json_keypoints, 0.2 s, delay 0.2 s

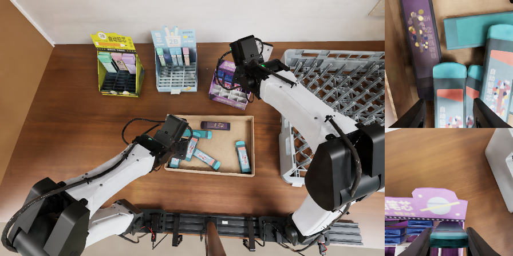R 469 -121 165, 63 -19 -76, -32 -95 -3, 30. L 253 128 44, 36 -7 -93, -18 -98 1, 38. Camera 40 10 750, 37 9 -93, 5 -100 -7
{"right": {"points": [394.1, -98.8, 255.7, 477.3, -97.6, 165.7, 461.2, -145.1, 164.1]}, "left": {"points": [210.1, 136.3, 155.7, 247.9, 99.2, 44.2, 258.2, 156.0, 43.7]}}

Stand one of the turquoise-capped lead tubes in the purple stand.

{"right": {"points": [395.1, -98.3, 251.6, 475.4, -102.4, 160.3, 462.8, -140.3, 159.7]}, "left": {"points": [210.1, 136.3, 155.7, 248.0, 99.7, 44.2, 258.1, 155.5, 43.7]}}
